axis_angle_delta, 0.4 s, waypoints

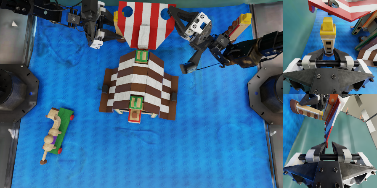R 206 -81 180, 56 81 17, -34 4 94, 19. L 222 93 47, 1 -86 -51, -100 -1 -2, 31. Camera -138 9 678, 20 0 -98, 1 -100 0

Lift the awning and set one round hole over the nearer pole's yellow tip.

right position: 0.0 0.0 0.1; rotation: 0.89 -0.46 0.04 0.1; gripper: 1.9
left position: -0.1 -2.0 0.1; rotation: -0.16 0.84 0.52 0.5; gripper: 0.0
